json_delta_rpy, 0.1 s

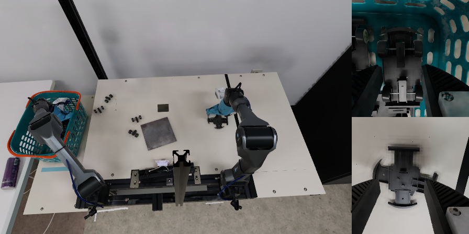R 324 -288 196, 21 3 -98, 11 -99 -1, 60. L 421 536 44, 18 -12 -98, -8 -99 11, 49. Camera -172 -49 1061, 50 -2 -86, -5 -100 -1

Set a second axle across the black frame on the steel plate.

{"left": {"position": {"x": -0.1, "y": 0.1, "z": -0.3}, "grip": 0.38}}
